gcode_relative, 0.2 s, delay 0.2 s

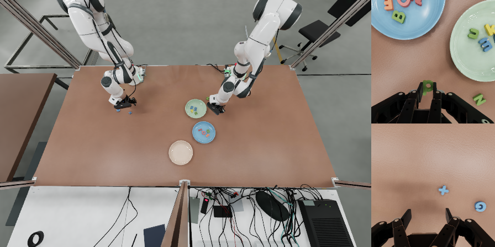R 337 -481 77, -4 0 -100, 21 -98 0, 74. L 390 282 78, -2 -1 -100, -73 -68 2, 24. Camera 854 30 1051, -33 -1 -94, 0 100 -1

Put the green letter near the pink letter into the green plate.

T1 G91 G1 X-0.4 Y-28.8 Z-3.8 A-0.1 B0.0 C1.4 S73.9
T2 G91 G1 X-12.7 Y-23.8 Z-2.6 A0.0 B0.1 C-1.6 S0.2
